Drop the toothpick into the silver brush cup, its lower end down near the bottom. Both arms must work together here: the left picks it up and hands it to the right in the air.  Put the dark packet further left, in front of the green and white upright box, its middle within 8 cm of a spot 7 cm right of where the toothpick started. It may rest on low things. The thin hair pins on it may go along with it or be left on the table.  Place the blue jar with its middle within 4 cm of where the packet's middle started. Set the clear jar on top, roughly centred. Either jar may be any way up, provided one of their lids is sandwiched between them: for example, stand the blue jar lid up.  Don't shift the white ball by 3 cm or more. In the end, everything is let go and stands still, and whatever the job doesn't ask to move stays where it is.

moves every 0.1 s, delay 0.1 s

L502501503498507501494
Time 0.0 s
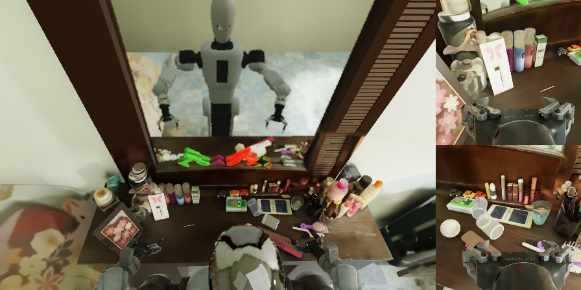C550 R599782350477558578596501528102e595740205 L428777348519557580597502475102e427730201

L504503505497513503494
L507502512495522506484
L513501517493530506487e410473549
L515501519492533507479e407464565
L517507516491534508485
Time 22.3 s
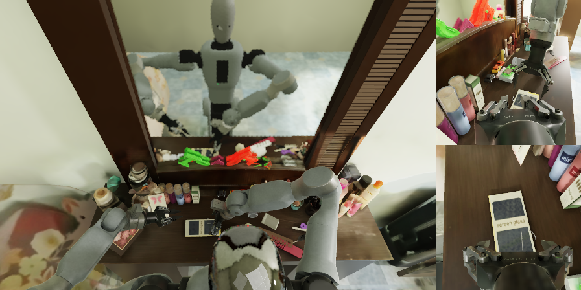C550 R494799366458590508521501598100e599680354 L460765366580550535540500408025e373701259

R553475493499539496489
R555480498500540497493
R556487506501541499489e532495482
R556492514503541500492e530501483
R557502522504539501490
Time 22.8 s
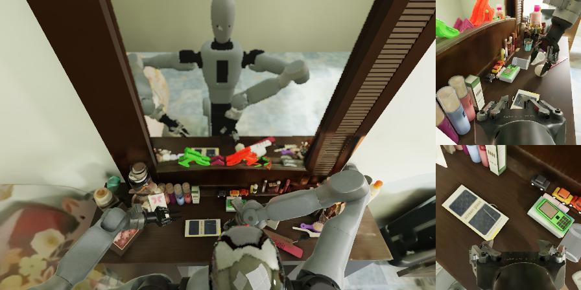C550 R522788367479592534583499556085e616673344 L460765366580550535540500408025e373701259

R553507526505537503493
R546509523504531503492
R538508520503525502495
R528506516502518501495
R520504512501512501500
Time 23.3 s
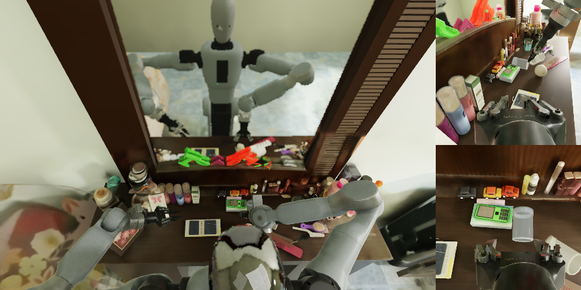C550 R546790379499588548600499503074e625679338 L460765366580550535540500408025e373701259

R510502506501506501500
R504500503
hold
hold
hold
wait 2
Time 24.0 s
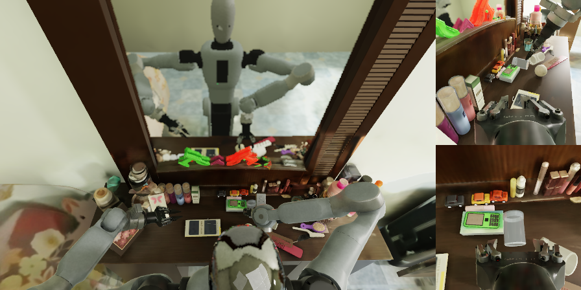C550 R549791381502587549600500495072e627680337 L460765366580550535540500408025e373701259

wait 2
R502508502502497500500
R504516505505494500500
R504521507504496500500
R501520512502498500500
R499518515
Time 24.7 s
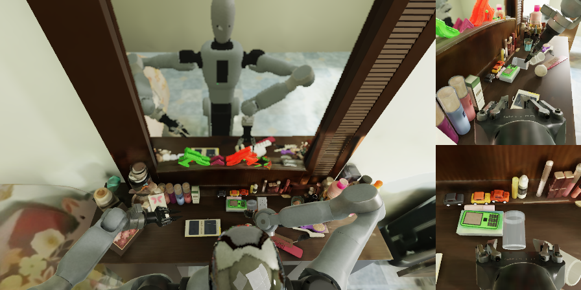C550 R550797384499584554600501501072e627683337 L460765366580550535540500408025e373701259

R499519513
R500516509
R500513507
R499507505500499500460
R499503502500499500460e492494505
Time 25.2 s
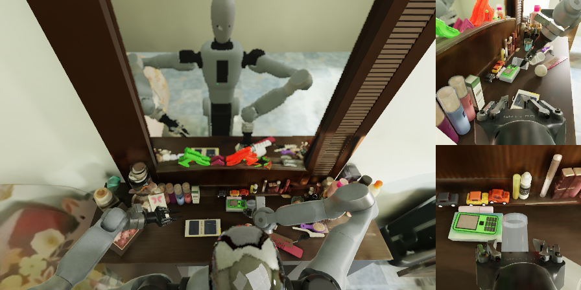C550 R550804389499584554600501501066e625687340 L460765366580550535540500408025e373701259

R500501500500500499460e493493505
R500501500501499499460
R500501501500499500460
R500501500500500500460
hold
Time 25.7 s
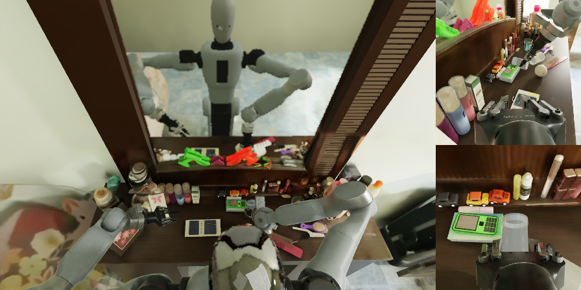C550 R550804389499584555600500502055e623685341 L460765366580550535540500408025e373701259

hold
hold
hold
R502490501499498500490
R505479504499495500490
R507464507500482499490
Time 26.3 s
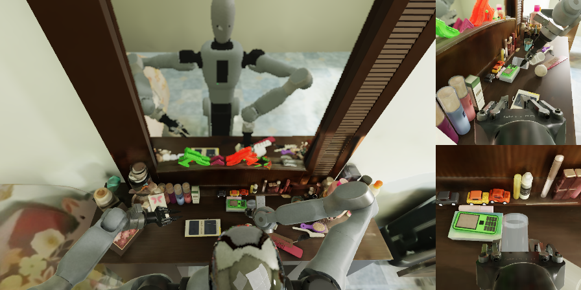C550 R551802389498584554600500504055e625683339 L460765366580550535540500408025e373701259

R507457504500470498490
R513460505507461495490
R515467505513455492490
R520481503515460492490
R515489505511476495490e519498472
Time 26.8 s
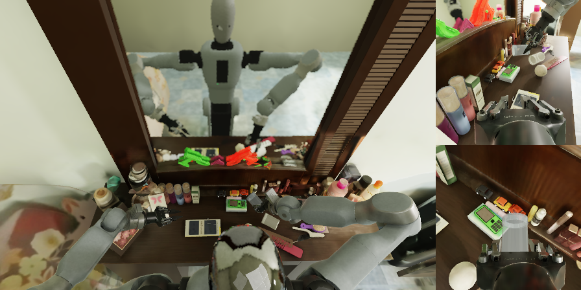C550 R554784391469580552574486566055e639669320 L460765366580550535540500408025e373701259

R517494506511477495490
R509493505510479496490
R518492509513475493490
R513486508520460491490
R522488511523459485490
